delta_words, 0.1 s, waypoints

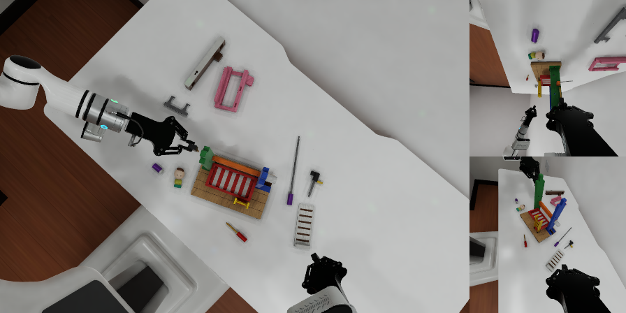R 173 678 -131, -5 87 49, 79 -27 54, 0. L -101 675 110, 86 41 -30, 33 0 94, 11. Camera 843, 0 99 13, 100 0 0

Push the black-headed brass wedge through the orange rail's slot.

R right 0 ccw 1 L right 10 near 4 tipaway 0 close 11
